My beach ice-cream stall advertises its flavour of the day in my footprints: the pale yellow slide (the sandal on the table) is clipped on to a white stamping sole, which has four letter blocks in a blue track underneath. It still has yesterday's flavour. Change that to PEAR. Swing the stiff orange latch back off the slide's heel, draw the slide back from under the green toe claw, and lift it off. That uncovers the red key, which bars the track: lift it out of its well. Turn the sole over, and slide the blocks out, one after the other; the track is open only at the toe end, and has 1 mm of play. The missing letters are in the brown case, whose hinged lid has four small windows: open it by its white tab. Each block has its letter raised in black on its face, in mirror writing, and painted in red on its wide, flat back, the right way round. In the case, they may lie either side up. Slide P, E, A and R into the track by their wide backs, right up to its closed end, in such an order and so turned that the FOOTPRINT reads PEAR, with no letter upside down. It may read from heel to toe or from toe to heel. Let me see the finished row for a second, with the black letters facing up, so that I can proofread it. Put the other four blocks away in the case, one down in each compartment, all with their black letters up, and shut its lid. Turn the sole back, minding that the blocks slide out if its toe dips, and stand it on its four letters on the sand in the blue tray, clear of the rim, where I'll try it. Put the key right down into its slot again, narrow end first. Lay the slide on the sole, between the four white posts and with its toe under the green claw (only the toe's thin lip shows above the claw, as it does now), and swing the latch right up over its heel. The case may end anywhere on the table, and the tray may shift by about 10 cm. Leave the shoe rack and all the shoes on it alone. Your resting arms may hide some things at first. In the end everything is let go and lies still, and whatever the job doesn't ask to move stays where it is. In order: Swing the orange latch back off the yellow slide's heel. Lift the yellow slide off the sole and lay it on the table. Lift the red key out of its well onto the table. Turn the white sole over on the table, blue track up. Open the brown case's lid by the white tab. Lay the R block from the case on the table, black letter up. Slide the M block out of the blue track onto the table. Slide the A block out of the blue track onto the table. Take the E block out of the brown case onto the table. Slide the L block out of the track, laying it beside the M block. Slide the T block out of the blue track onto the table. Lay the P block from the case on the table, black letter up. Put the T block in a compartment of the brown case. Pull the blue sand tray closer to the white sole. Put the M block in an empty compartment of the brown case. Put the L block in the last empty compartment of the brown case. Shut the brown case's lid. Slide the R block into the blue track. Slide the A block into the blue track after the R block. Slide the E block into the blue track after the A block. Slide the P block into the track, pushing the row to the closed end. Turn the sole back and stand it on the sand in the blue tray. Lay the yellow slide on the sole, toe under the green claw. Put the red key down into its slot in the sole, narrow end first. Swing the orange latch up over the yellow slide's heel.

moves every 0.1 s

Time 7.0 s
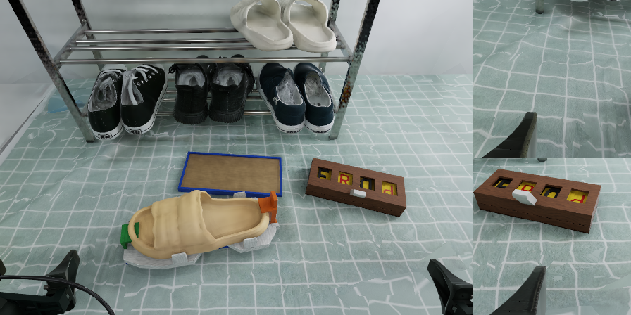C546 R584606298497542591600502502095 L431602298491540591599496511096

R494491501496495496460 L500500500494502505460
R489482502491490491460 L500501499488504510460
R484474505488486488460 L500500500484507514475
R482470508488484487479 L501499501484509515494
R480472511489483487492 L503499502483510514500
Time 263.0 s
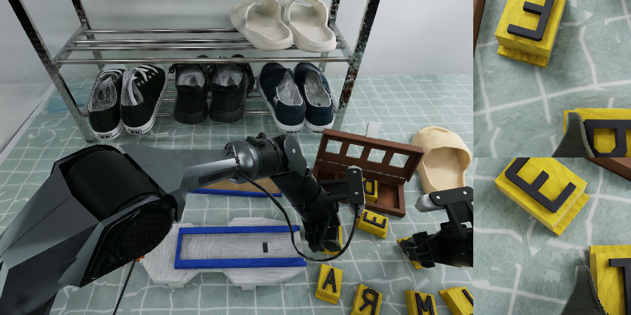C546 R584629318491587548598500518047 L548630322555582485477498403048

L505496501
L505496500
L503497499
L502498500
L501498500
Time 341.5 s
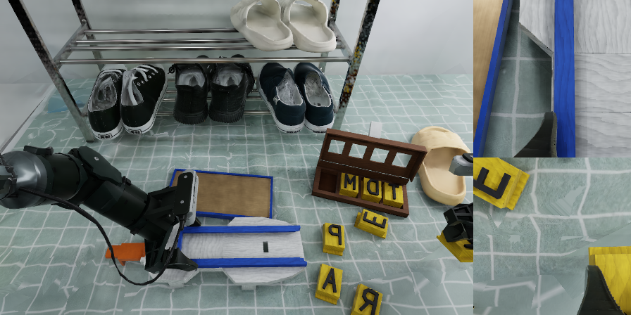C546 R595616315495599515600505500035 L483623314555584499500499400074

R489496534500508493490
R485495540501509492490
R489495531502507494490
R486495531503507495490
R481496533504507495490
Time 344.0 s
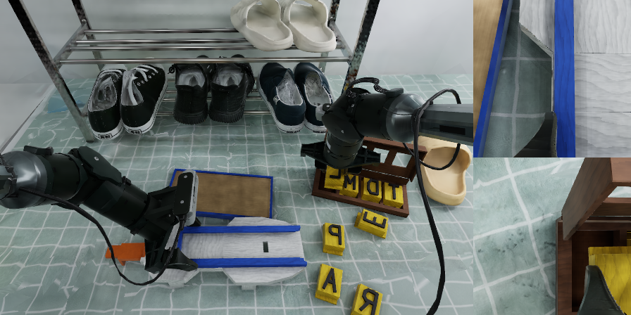C546 R553621357521592532595489470035 L483623314555584499500499400074

R495497506
R496499507502501500490
R496500507
R496499506501501500490
R496496505
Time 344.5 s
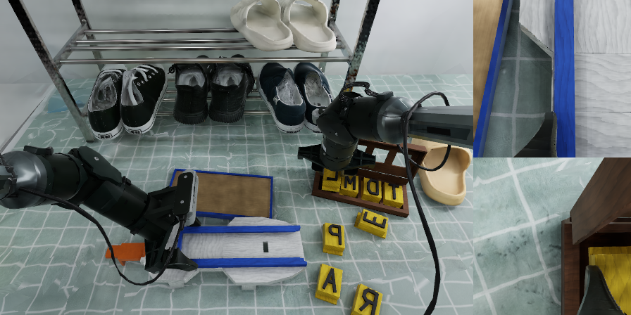C546 R553624358522592531595487470035 L483623314555584499500499400074

R497493505
R497492504
R497492503
R497493503
R497493503
R497493502
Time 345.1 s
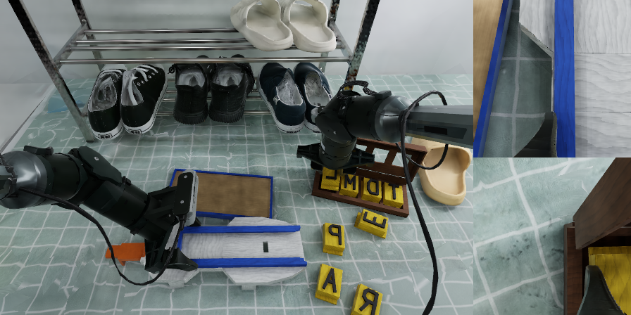C546 R553624359522592531595487470035 L483623314555584499500499400074

R498495501
R499496501
R499496501
R500496501
R500496501
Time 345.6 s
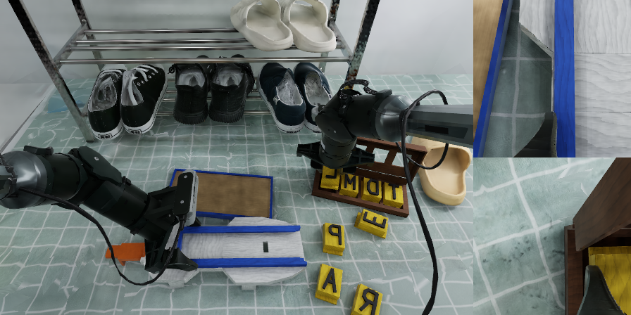C546 R553623359522592532594488469035 L483623314555584499500499400074

R500497501
hold
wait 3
R501504498
R501508497500500499490
R501510497
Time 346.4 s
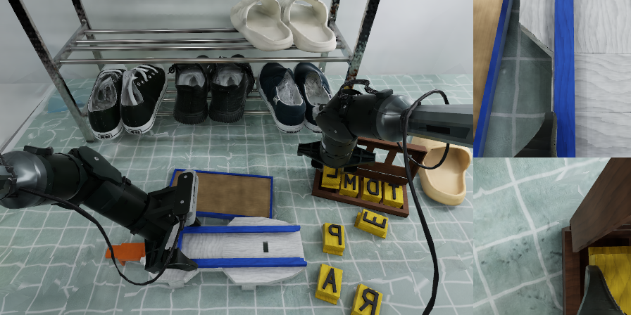C546 R553623359523592532594488469035 L483623314555584499500499400074

R500511497
R499510501
R499510503
R499510504500500501490
R498509505502499503490
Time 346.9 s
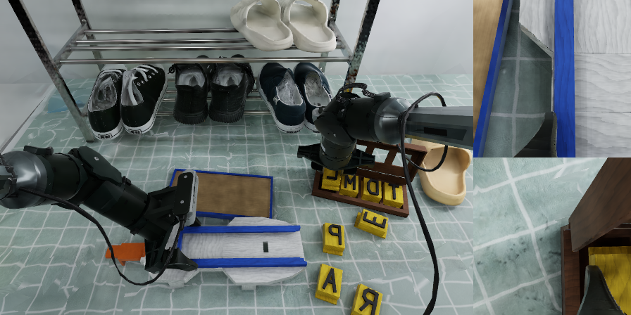C546 R553624359523592533594487468035 L483623314555584499500499400074

R497509503508499505490
R498511499513498507490
R500511497512499506490
R499510498510499505490
R499507499505499503490
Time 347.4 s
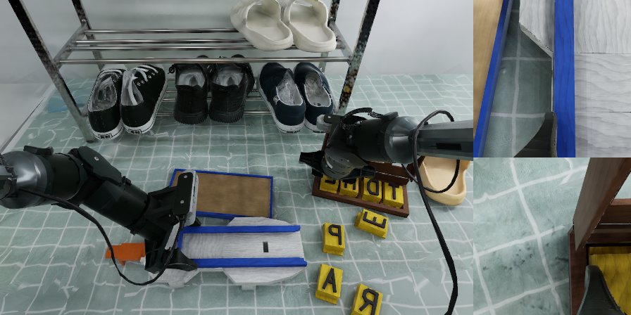C546 R553627359518587546595498468035 L483623314555584499500499400074

R499505499502499502490
R499504498
R499503498
R499503498
R499503498
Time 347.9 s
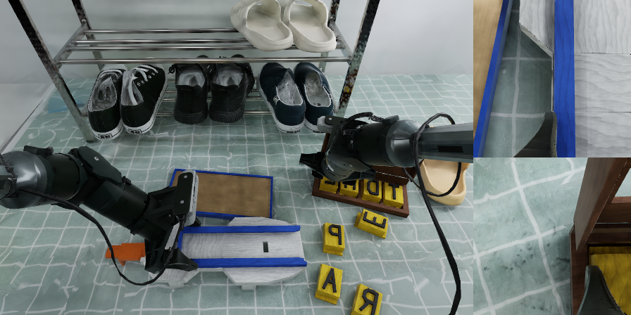C546 R553627359517587547595499468035 L483623314555584499500499400074

R499503499
R499502499
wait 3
R501503500
R502504500
R503505500
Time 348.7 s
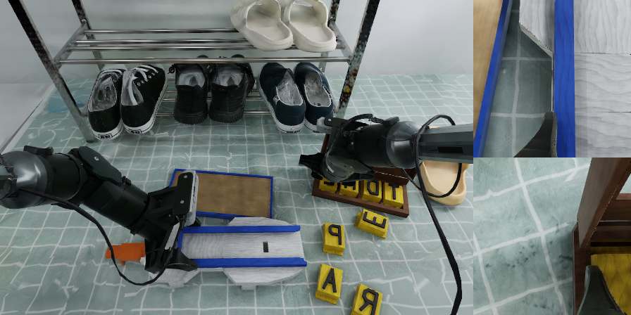C546 R552628359516587547595500469035 L483623314555584499500499400074

R503505500
R503504500
R503504500
R503504500
R503504500
R503503500
R503503500
R503503500
R502503500
R502503500
R502502500
R502502500
R501502500
R501502500
R501502500
R501502500
hold
hold
R501502499
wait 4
R501501499500501500514
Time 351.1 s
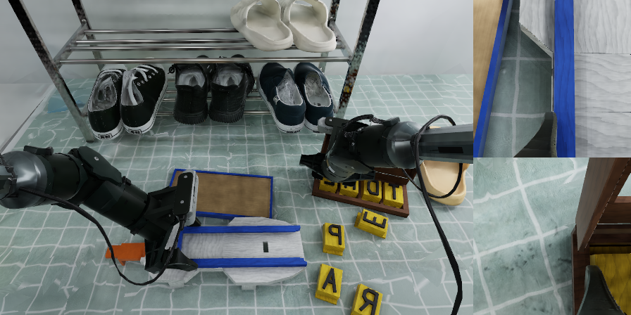C546 R553628359515587548595500469035 L483623314555583499500499400074

R501501499500501500505
hold
R499495500
R499496499
R499496499
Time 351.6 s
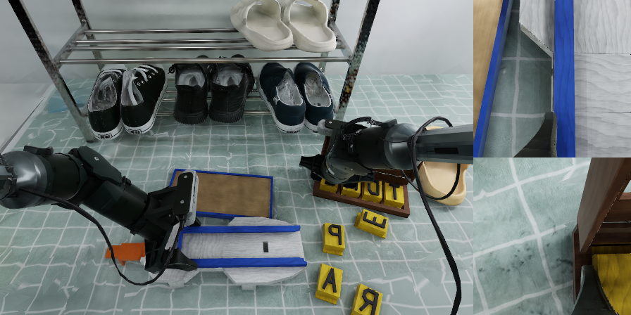C546 R553630359516587547595500469040 L483623314555583499500499400074

R499496499
R499496499
R498497500
R498486500
R498476500
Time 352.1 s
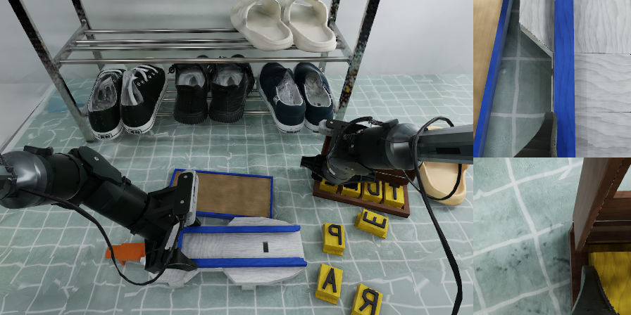C546 R554629358516587547595500468040 L483623314555583499500499400074

R496463497
R493454496
R494441498
R495433501
R501441503501498501500
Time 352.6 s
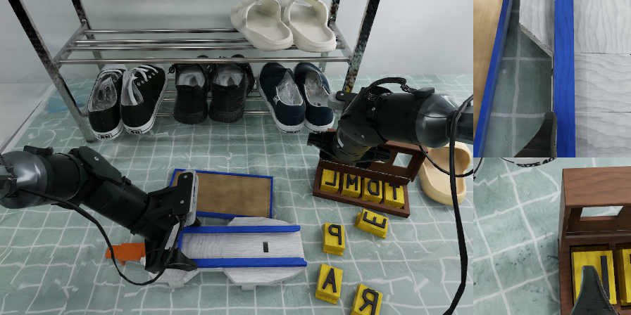C546 R554610357518587546594499466040 L483623314555583499500499400074

R505453504499498501500
R517470506496498501500
R524479508495498502500
R519485508497498502500
R515488508499498503500
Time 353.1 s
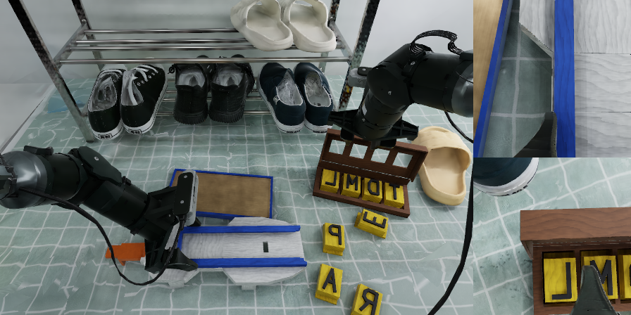C546 R562602358517590539594496467040 L483623314555583499500499400074

R512489509500497503500
R512490509500497503500
R510489509500498503500
R508490508501498503500
R506491508501498502500
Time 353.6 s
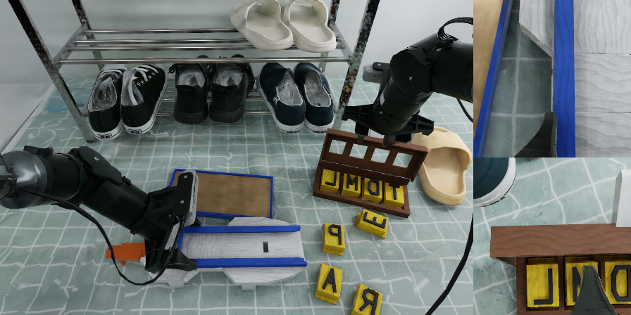C546 R568601359514592536595498468040 L483623314555583499500499400074

R505492508501498502500
R505492508501498502500
R505494508
R503495507
R500495507
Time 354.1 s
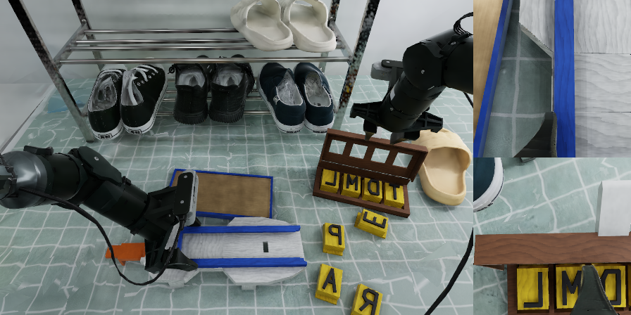C546 R571601360513593535595499468040 L483623314555583499500499400074

R498495507
R497495507
R497495506
R497495506
R498496505
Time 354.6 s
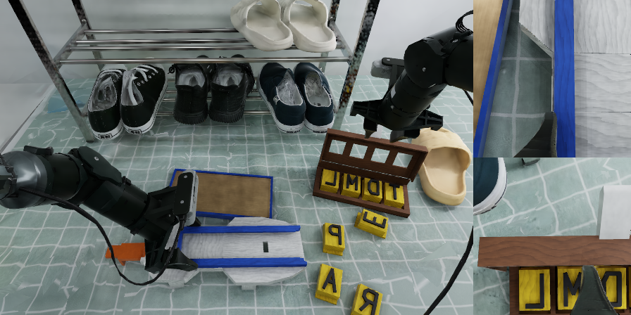C546 R571600360512593536595499469040 L483623314555583499500499400074

R498498504
R499499503
hold
hold
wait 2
R501502507501500500494
